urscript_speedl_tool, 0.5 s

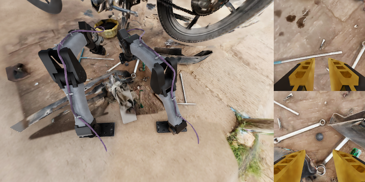R -65 500 439, -18 91 36, 90 1 43, 61. L -282 512 521, 9 89 45, 98 1 -20, 28. Camera 589, 2 94 33, 100 -2 0

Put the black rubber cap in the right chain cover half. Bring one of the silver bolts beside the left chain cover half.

speedl(in_tool([-0.002, -0.003, 0.000, 0.01, -0.01, -0.01]), a=5) # right
rq_move(91) # right
speedl(in_tool([0.000, 0.001, 0.001, 0.00, -0.01, 0.01]), a=5) # left
rq_move(179) # left
